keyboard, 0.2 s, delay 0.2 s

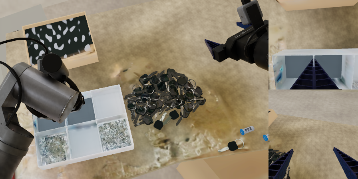R 234 729 460, -43 58 69, 86 1 52, 103. L -186 814 280, -6 96 27, 97 0 23, 2. Camera 854, 0 93 38, 100 0 0

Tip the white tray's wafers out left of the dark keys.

L> x2
